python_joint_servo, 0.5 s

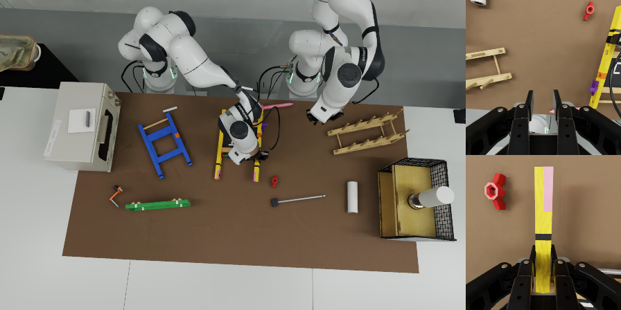R joints 45 31 -2 -99 15 142 38, 506 138 50, 9 28 -96, -5 -96 -28, 19. L joints -5 -29 -2 -127 0 99 -7, 407 360 307, 4 0 -100, 7 -100 0, 29. Camera 875 42 1449, -27 -1 -96, -4 100 0
right.servo_j([0.784, 0.533, -0.034, -1.724, 0.256, 2.477, 0.655])
right.gripper.move(0.019)
left.servo_j([-0.082, -0.499, -0.033, -2.222, -0.006, 1.729, -0.121])
left.gripper.move(0.029)

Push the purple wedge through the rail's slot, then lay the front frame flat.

right.servo_j([0.815, 0.417, -0.051, -1.891, 0.166, 2.436, 0.626])
right.gripper.move(0.000)
left.servo_j([-0.079, -0.478, -0.023, -2.194, 0.002, 1.685, -0.094])
